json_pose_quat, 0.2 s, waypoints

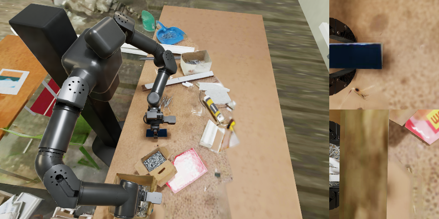R 293 -480 43, 0 0 -100, 13 -99 0, 74. L 270 -58 13, 1 0 -100, 26 -97 0, 60. Camera 448 -538 1126, -13 52 -85, 97 24 0
{"right": {"position": [0.293, -0.480, 0.043], "rotation": [0.000, 0.998, 0.066, 0.000], "gripper": 0.074}, "left": {"position": [0.270, -0.058, 0.013], "rotation": [0.001, -0.991, -0.132, -0.004], "gripper": 0.060}}

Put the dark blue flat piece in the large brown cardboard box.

{"right": {"position": [0.292, -0.480, 0.042], "rotation": [-0.001, 0.998, 0.068, -0.001], "gripper": 0.038}, "left": {"position": [0.268, -0.059, 0.012], "rotation": [-0.002, -0.991, -0.134, 0.001], "gripper": 0.024}}
